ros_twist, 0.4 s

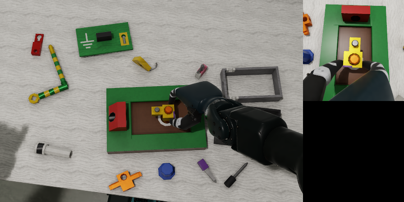R 496 -8 90, -10 49 -86, 98 21 1, 32, tips -6 66 201, 0 115 198, -12 80 139, -35 88 135, -57 99 133. L 345 359 225, 16 -29 -94, 96 -16 21, 49, tips -17 71 180, -7 172 173, 5 111 123, 28 117 119, 51 127 115. Camera 196 -3 1006, 33 5 -94, 14 -99 0

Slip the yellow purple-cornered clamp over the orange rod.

right_twist: {linear: {x: 0.000, y: 0.001, z: -0.022}, angular: {x: 0.01, y: 0.00, z: 0.00}}
right_gripper: {position: 0.000}
right_thumb: {thumb_x: 0.000, thumb_y: 0.000, thumb_z: 0.000}
right_index: {index_x: 0.000, index_y: 0.000, index_z: 0.000}
right_middle: {middle_x: 0.000, middle_y: 0.000, middle_z: 0.000}
right_ring: {ring_x: 0.000, ring_y: 0.000, ring_z: 0.000}
right_little: {little_x: 0.000, little_y: 0.000, little_z: 0.000}
left_twist: {linear: {x: 0.000, y: 0.000, z: 0.000}, angular: {x: 0.00, y: 0.00, z: 0.00}}
left_gripper: {position: 0.053}
left_thumb: {thumb_x: 0.000, thumb_y: 0.000, thumb_z: 0.000}
left_index: {index_x: 0.000, index_y: 0.000, index_z: 0.000}
left_middle: {middle_x: 0.000, middle_y: 0.000, middle_z: 0.000}
left_ring: {ring_x: 0.000, ring_y: 0.000, ring_z: 0.000}
left_little: {little_x: 0.000, little_y: 0.000, little_z: 0.000}
